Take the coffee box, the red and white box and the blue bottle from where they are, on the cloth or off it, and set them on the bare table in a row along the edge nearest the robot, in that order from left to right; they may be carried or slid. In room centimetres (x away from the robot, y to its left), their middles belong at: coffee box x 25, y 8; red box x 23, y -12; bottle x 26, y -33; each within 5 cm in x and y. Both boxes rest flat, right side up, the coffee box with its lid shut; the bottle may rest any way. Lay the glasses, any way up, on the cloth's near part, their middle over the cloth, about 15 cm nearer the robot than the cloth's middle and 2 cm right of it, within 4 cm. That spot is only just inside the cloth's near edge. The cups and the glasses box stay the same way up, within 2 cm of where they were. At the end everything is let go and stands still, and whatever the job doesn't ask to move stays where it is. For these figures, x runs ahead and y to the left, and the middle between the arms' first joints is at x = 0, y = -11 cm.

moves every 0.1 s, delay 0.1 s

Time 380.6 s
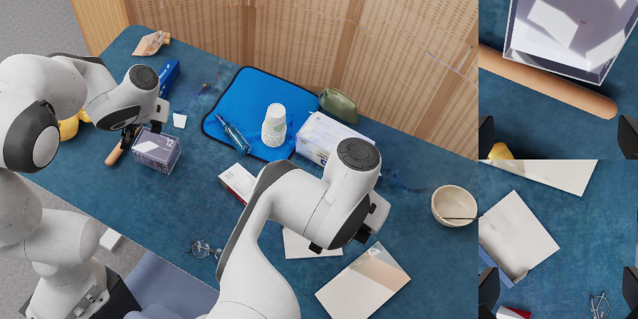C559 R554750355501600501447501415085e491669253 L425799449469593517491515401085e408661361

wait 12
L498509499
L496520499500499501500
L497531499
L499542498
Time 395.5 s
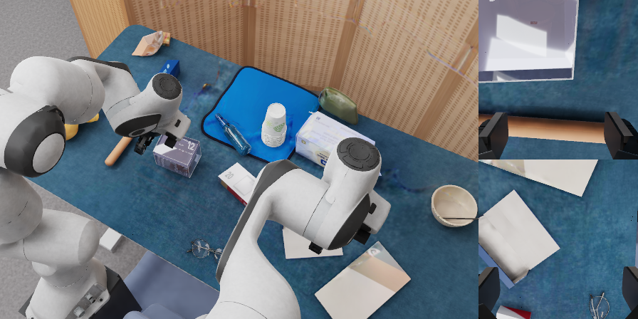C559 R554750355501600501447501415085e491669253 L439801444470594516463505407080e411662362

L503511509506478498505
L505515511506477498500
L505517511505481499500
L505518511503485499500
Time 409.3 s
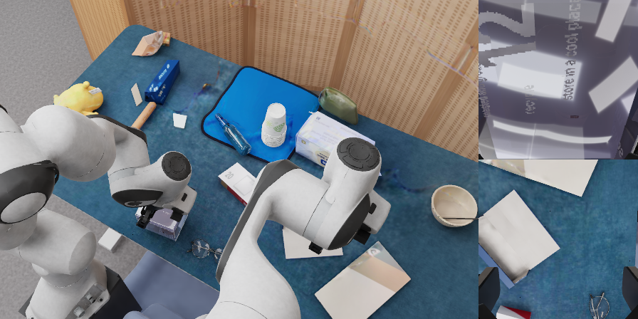C559 R554750355501600501447501415085e491669253 L443816396466593512467500406080e413661347

hold
hold
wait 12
L499499501500501500514
L499499501500501500505
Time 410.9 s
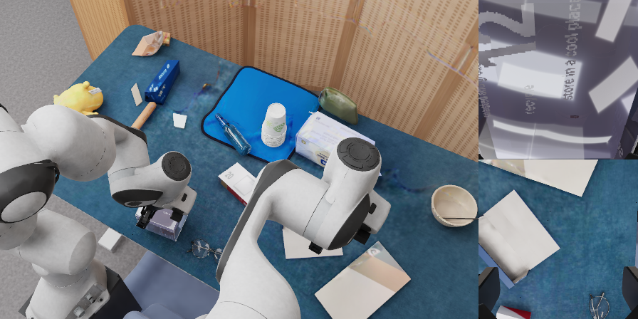C559 R554750355501600501447501415085e491669253 L443816396466593512467500406080e413661347

L499499501500501500505
hold
hold
hold
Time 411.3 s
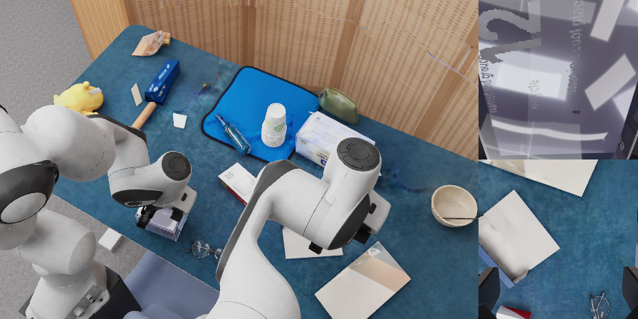C559 R554750355501600501447501415085e491669253 L443815396466593512467500406085e413661347

hold
hold
hold
hold
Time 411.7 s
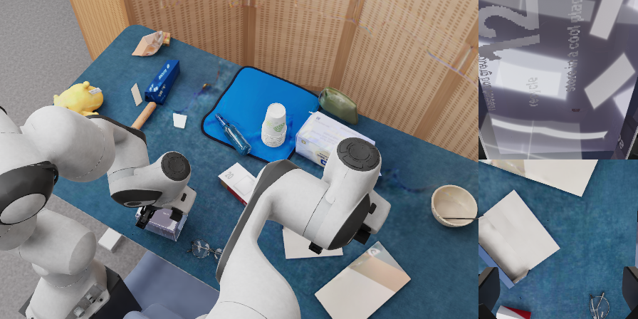C559 R554750355501600501447501415085e491669253 L443815396466593512466500406085e413661347

hold
hold
hold
L500495500
L500489499
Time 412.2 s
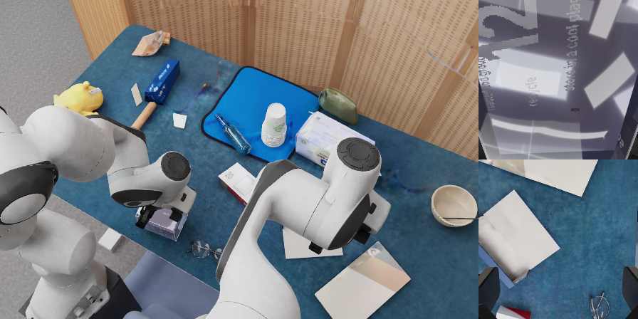C559 R554750355501600501447501415085e491669253 L442815396466593512466500406085e412661345

L500473499
L500458498
L499450500500502499500
L500449500500504498500
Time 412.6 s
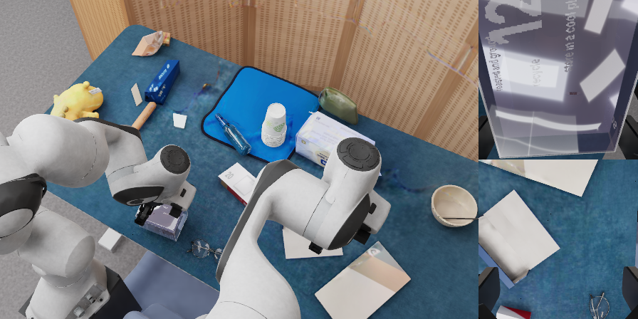C559 R554750355501600501447501415085e491669253 L443808397467594510465498406085e407661338

L508459509498507496500
L514471516495509495500
L529485530493509495500
L542494542491509496500
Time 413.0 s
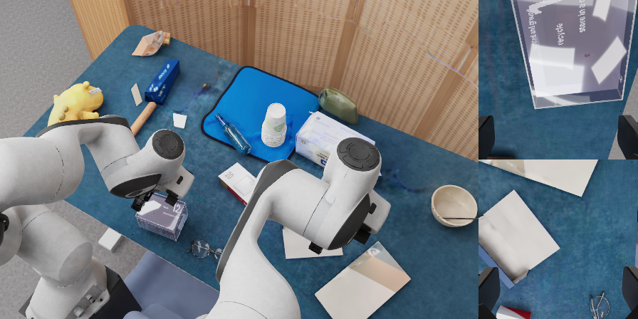C559 R554750355501600501447501415085e491669253 L446796402473595514455501411085e399662329

L557502557490511495500
L566510569488513495500
L570518576487514495500
L572524579486514495500
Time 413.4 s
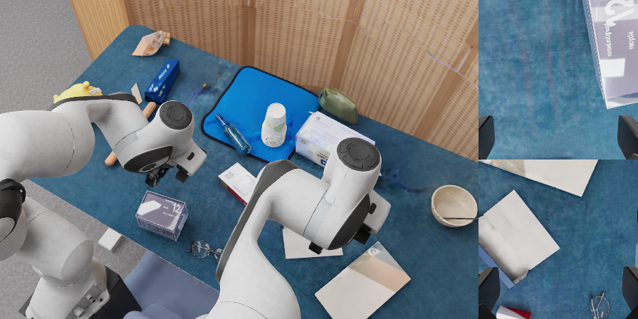C559 R554750355501600501447501415085e491669253 L461791419483598513442501418085e406661342

L573526580487515495500
L573525580488516494500
L573524579490516494500
L572522577491515493500
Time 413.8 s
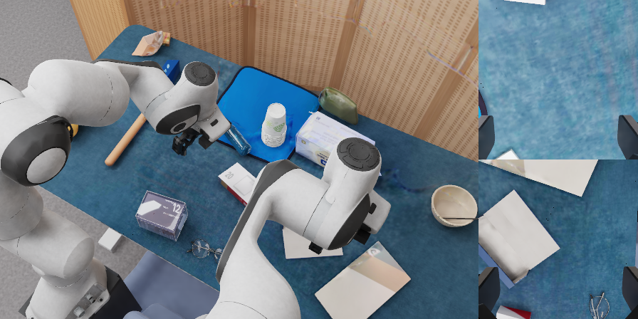C559 R554750355501600501447501415085e491669253 L480794442491599508428499431085e417664366

L564520566491513493500
L556519556491511494500
L543518539491507496500
L533516526492504497500
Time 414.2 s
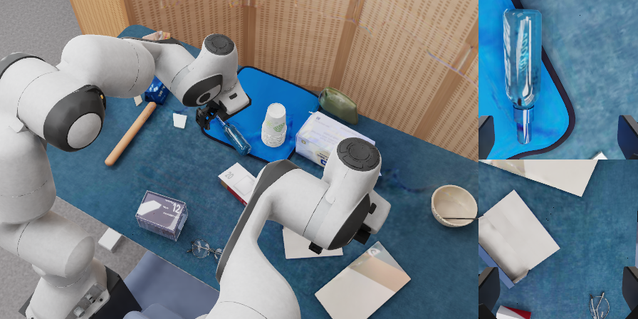C559 R554750355501600501447501415085e491669253 L495796461499600506419502442085e425671382

L523514513493502498500
L516512504493500499500
L511510499493499500500
L509510497494499500500
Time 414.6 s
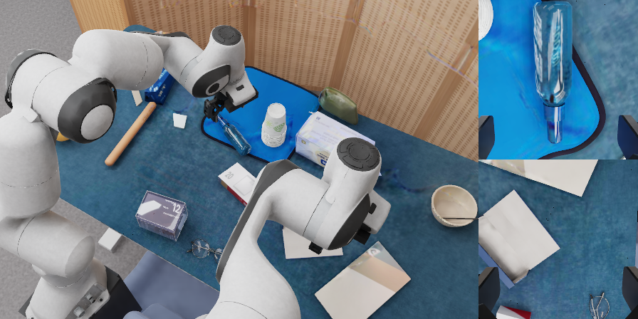C559 R554750355501600501447501415085e491669253 L498797465499600505417502444085e427675387

L509510497494499499500
L509511497494498499500
L508510499495499499500
L506508501497499500500
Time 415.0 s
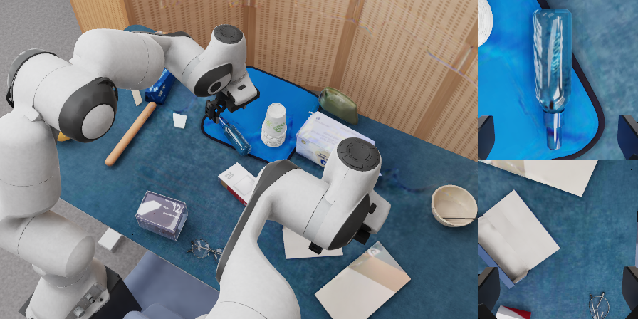C559 R554750355501600501447501415085e491669253 L499798463500600501418501443085e428676389

L504505502
L502502501
hold
L499497499
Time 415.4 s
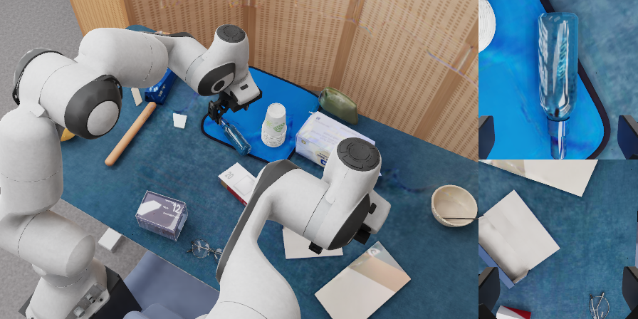C559 R554750355501600501447501415085e491669253 L501800464500600500418500443085e429677391

L498497498
L498497498
L498497498
L498497498
L498497498
L497497498
L497498498
L498498498
L498499498
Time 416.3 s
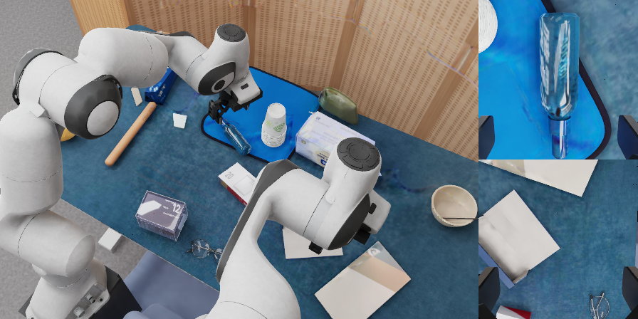C559 R554750355501600501447501415085e491669253 L501799464500600500418500443085e429677391

L498500498
L498501498
L498501498
L499501499
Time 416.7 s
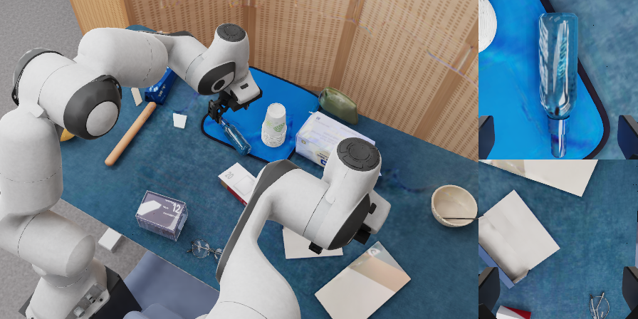C559 R554750355501600501447501415085e491669253 L500799464500600500418500443085e428677390

hold
hold
hold
hold
L501504499500500499481
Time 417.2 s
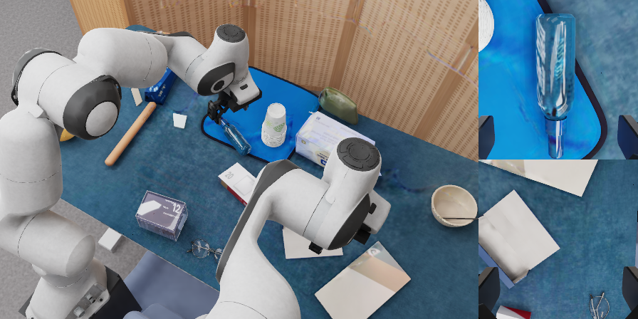C559 R554750355501600501447501415085e491669253 L500799464500600500418499443085e428677390

L501507497500500499481
L504516494500500499482
L507525491
L510534489
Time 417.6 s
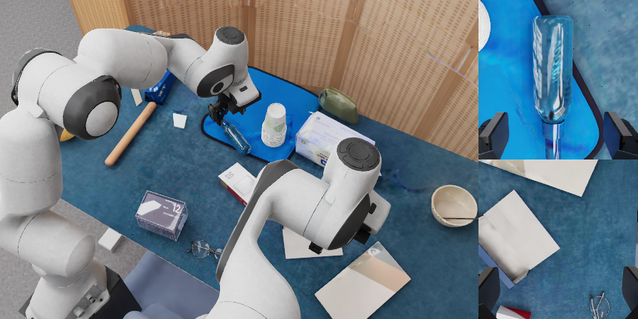C559 R554750355501600501447501415085e491669253 L500801462500600499418499443066e429677391

L512541489
L511544494
L508545501
L505544506
